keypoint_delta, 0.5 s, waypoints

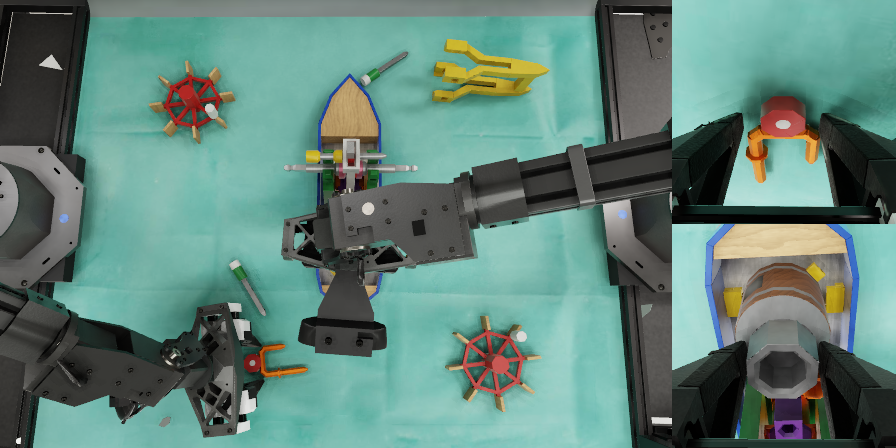R 14 606 80, 2 100 1, -100 2 7, 36. L -120 670 -69, 27 96 -5, -13 9 99, 43. Camera 687, -1 98 19, 100 1 0

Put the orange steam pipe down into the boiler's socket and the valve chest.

R501502500484501501512500499 L500500500504497468496503534
